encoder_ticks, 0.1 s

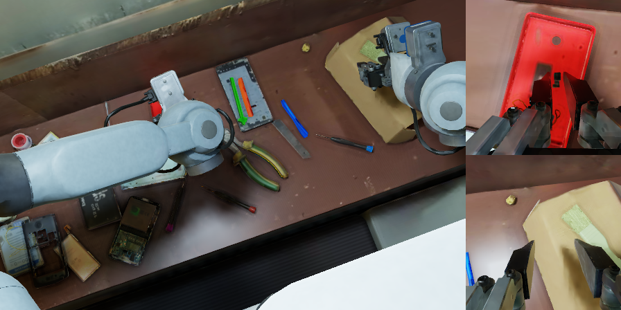R joints -4 9 -67 127 105 -9 49, 400 -311 122, 55 -4 -84, -8 -100 0, 39. L joints -10 -65 87 -96 -133 -12 -62, 470 54 14, 44 5 -90, 11 -99 0, 13. Camera 116 59 1029, 22 -8 -97, -35 -94 0
2007,2150,1281,3488,3244,1950,2605,39,1934,1305,3038,953,534,1907,1347,13

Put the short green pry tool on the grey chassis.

2007,2150,1281,3488,3244,1950,2605,40,1908,1322,3030,916,523,1913,1326,13
